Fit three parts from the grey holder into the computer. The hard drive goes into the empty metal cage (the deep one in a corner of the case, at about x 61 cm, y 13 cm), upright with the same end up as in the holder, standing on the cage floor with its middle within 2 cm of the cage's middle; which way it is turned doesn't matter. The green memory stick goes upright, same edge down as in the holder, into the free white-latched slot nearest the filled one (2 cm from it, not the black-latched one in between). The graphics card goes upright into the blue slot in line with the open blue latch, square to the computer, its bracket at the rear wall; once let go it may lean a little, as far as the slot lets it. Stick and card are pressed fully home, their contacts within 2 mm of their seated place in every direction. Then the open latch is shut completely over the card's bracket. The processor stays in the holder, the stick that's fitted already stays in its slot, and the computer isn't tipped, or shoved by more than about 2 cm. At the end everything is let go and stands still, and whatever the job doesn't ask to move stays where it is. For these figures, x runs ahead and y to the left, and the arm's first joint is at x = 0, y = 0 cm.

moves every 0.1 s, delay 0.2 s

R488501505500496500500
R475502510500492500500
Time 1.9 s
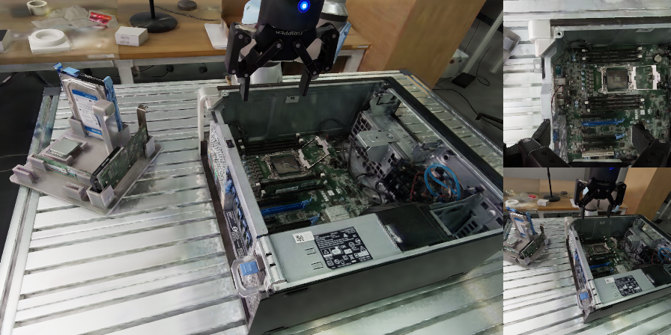C546 R516567351501600506598498522087

R456504518499486500494
R446504521499482500494
R439504524498480500491
R438504524499480500500
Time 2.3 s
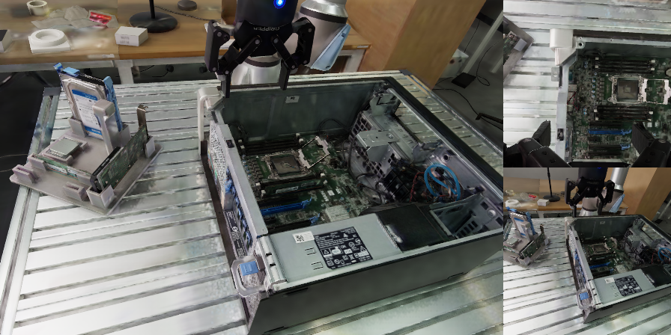C546 R506568355500600506594498533084

R438505524498480499492
R438505524499480499495
R439505524498480499492
R439504524499480500500
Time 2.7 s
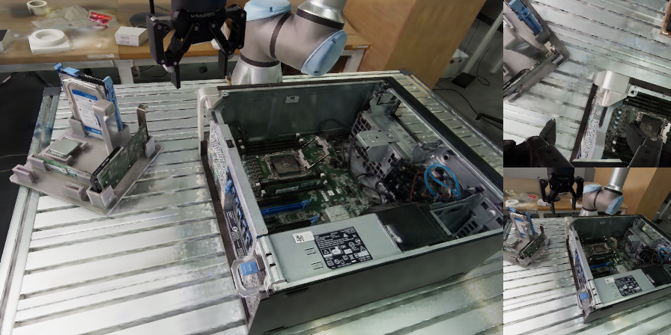C546 R484570364500600504583498556075

R438505524499480500492
R438505524499480500495
R438505524498480500492
R438505524498480500500
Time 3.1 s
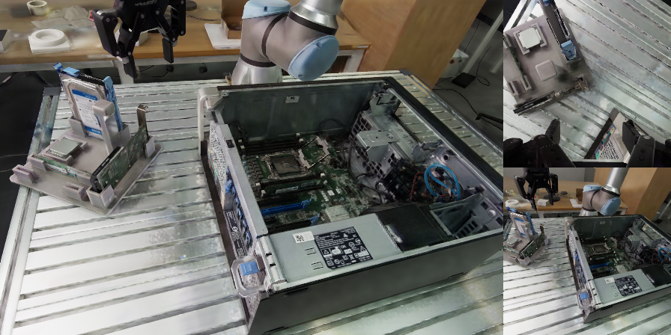C546 R462572373500600503566498575067

R438505524499480500492
R438504524499480500500
R448504520499483500494
R457503516499486500500
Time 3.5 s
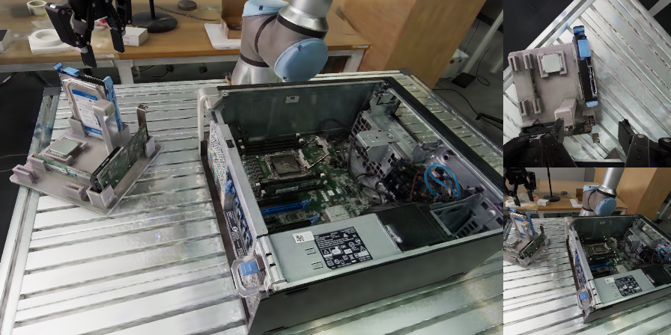C546 R440573382500600501546499589059

R477502508499493500500
R489500503
hold
hold
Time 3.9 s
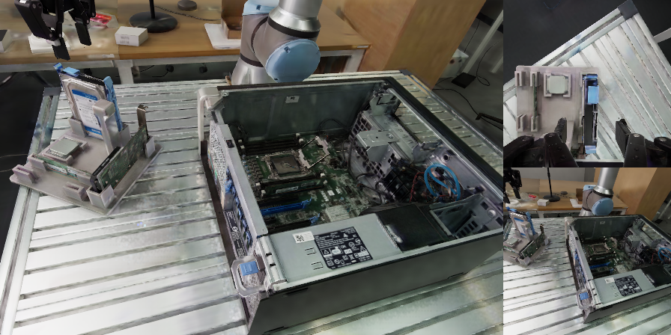C546 R427574387500600500531500595056

hold
R500509501
R501518502
R502529502
R501533501500499500500
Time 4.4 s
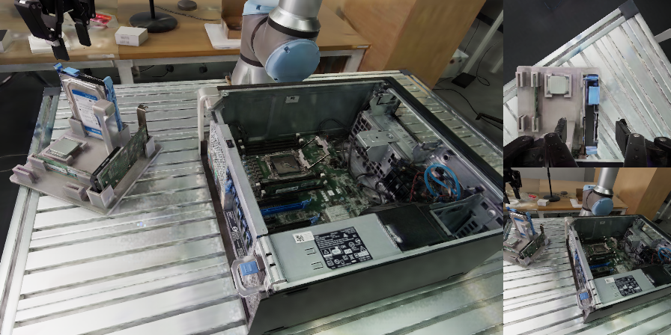C546 R427576387500600500532500595056

R500535501
R500535501
R500528501
R500522500
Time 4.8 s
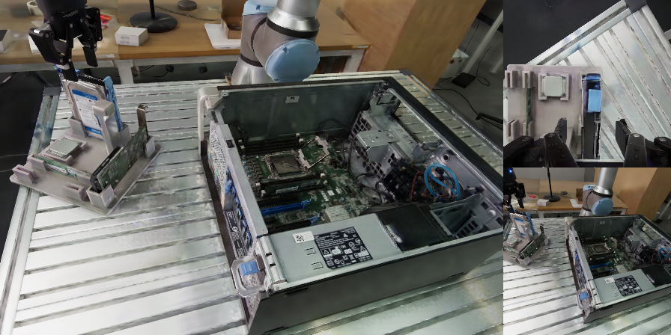C546 R427587388499600500531501595056

R500511500
R500505500
hold
hold
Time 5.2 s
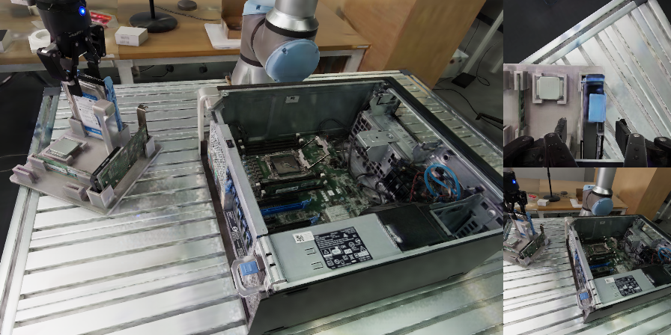C546 R427594388499600500531501595056

R500501500500500499460
R501501500500500499460
R501501500500500499460
R501500501500500500463
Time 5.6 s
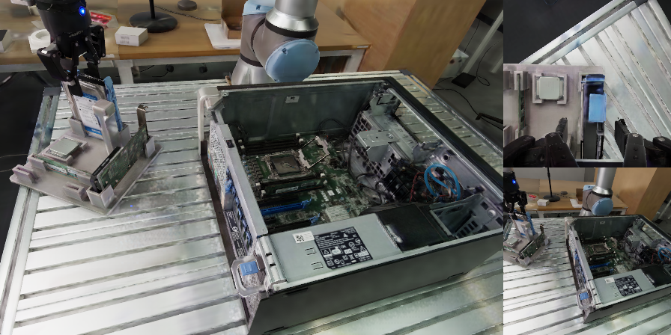C546 R427594388500600500531501595046

R500500501500500500476
R500500501500500500476
R500500500500500500476
hold
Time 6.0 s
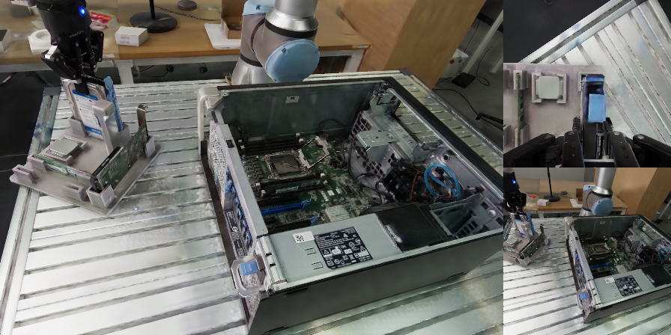C546 R427594388500600500531500595024

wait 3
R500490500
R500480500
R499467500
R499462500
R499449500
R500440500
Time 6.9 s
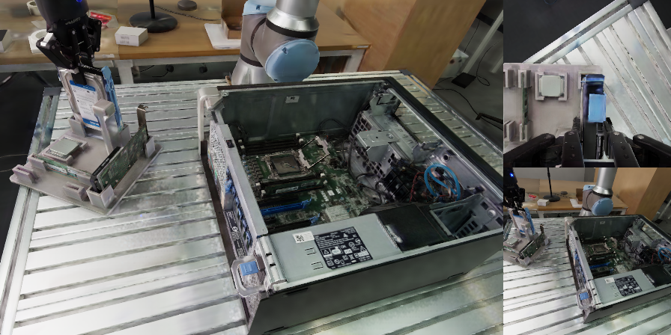C546 R427587388500600500531500595024

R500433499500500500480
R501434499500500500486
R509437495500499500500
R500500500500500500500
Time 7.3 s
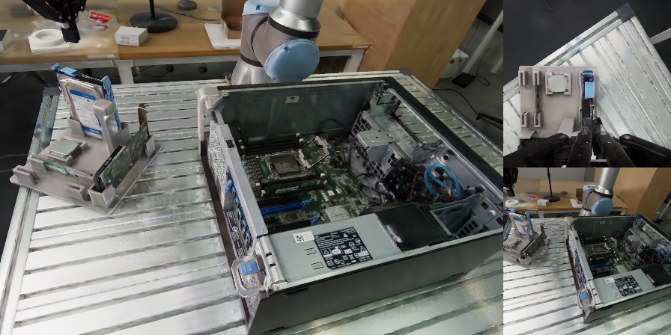C546 R427566388500600500531500595001

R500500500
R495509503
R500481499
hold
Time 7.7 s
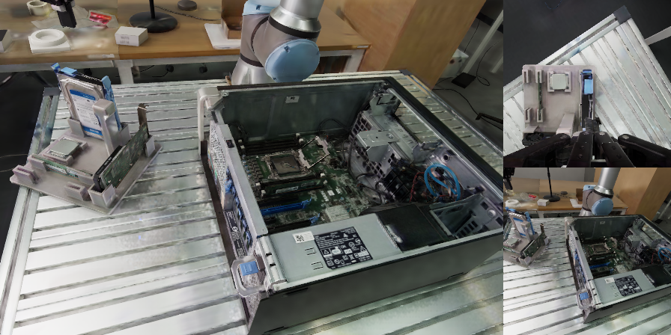C546 R428562388501600500531500595001

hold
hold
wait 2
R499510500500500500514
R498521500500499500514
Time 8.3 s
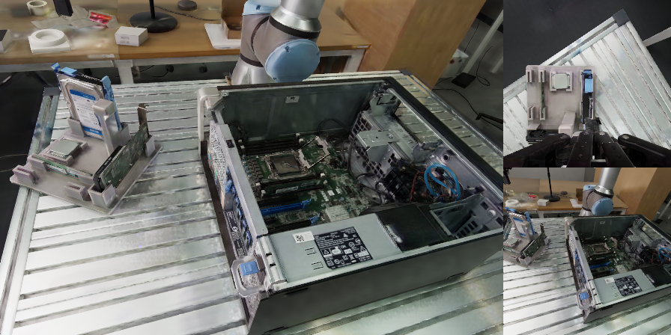C546 R428557387501600500531500595001

R498532500500499500529
R497534500500499500517
R497535501500499500532
R497535501500499500518
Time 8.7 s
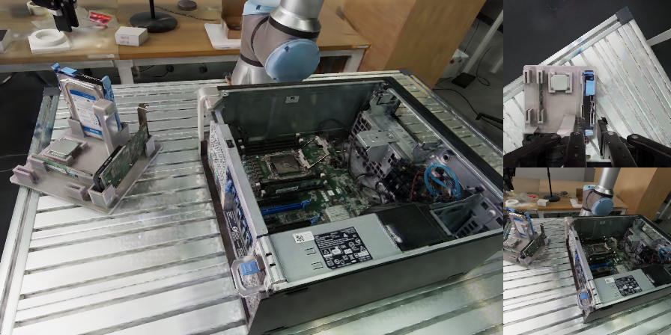C546 R427565387500600500530500595022

R498538501500499500524
R498541500500500500511
R498542501500500500508
R499542501
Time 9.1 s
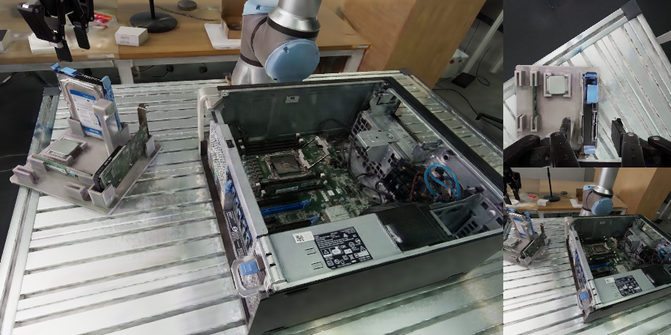C546 R426578387500600500529500596051

R500534501
R500527500
R499514500
R500507500
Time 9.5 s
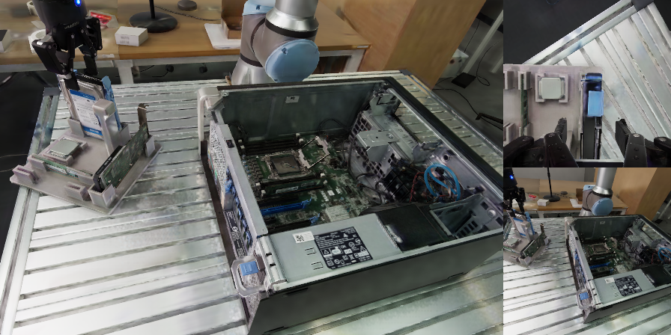C546 R426591388500600499529501596055

hold
hold
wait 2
R500500500500500500460
R500500500500500500460
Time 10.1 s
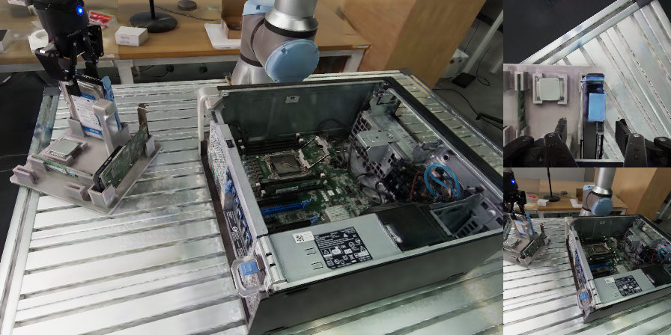C546 R426594388500600499529501596055

R500500500500500500460
R500500500500500500463
R500500500500500500476
R500500500500500500476
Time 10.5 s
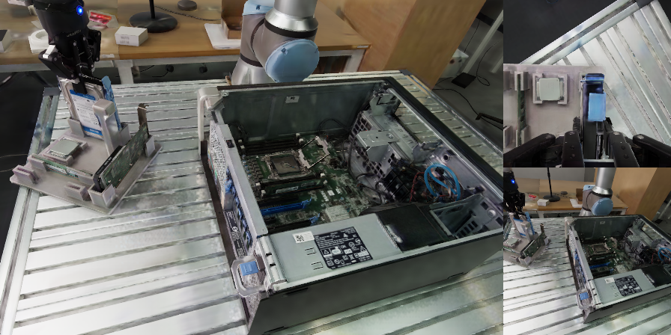C546 R426594388500600499529500596024

R500500500500500500476
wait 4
R500496500
R501493500
R501488501
R501486500
R500484500
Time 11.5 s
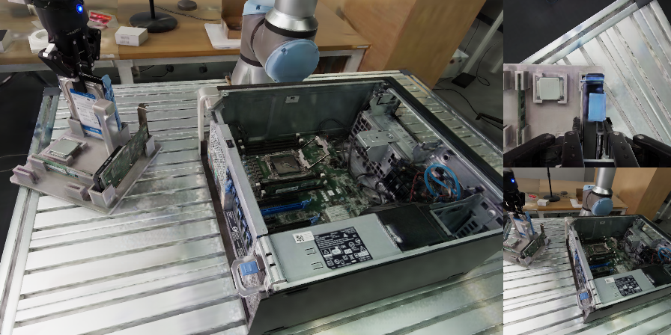C546 R426593388500600500529500596024

R500483500
R499488500
R499494500
hold
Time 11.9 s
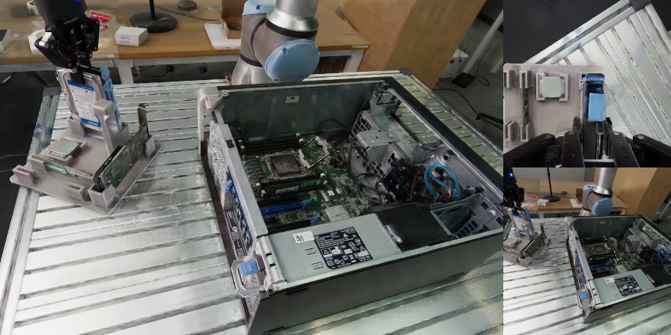C546 R427588388500600500529500596024

hold
R500490500
R500482500
R500465500
R500456500
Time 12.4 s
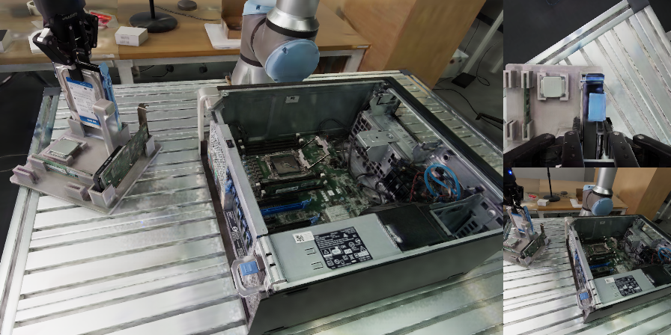C546 R427586388500600500529500596024

R499442500
R500437500
R505433498
R512434496500499500490
